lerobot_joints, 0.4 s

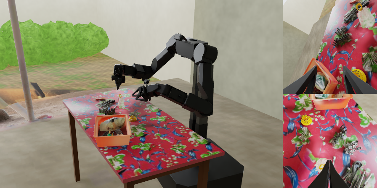R joints -38 26 21 -77 -54 54 70, 507 -140 154, 27 66 -71, 94 -35 3, 1. L joints 18 -28 -23 110 -3 -37 -31, 453 98 165, 73 -56 -39, -64 -34 -69, 47. Camera 993 1686 795, -32 -88 -34, -94 34 0
{"right_j1.pos": -38.0, "right_j2.pos": 25.7, "right_j3.pos": 21.1, "right_j4.pos": -76.8, "right_j5.pos": -54.3, "right_j6.pos": 54.3, "right_j7.pos": 70.5, "right_grip.pos": 1, "left_j1.pos": 17.8, "left_j2.pos": -28.0, "left_j3.pos": -22.9, "left_j4.pos": 110.5, "left_j5.pos": -3.0, "left_j6.pos": -36.8, "left_j7.pos": -30.7, "left_grip.pos": 47}

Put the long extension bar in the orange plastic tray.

{"right_j1.pos": -34.9, "right_j2.pos": 27.7, "right_j3.pos": 18.3, "right_j4.pos": -67.6, "right_j5.pos": -53.3, "right_j6.pos": 52.2, "right_j7.pos": 66.1, "right_grip.pos": 17, "left_j1.pos": 17.8, "left_j2.pos": -28.0, "left_j3.pos": -22.9, "left_j4.pos": 110.5, "left_j5.pos": -3.0, "left_j6.pos": -36.8, "left_j7.pos": -30.7, "left_grip.pos": 47}
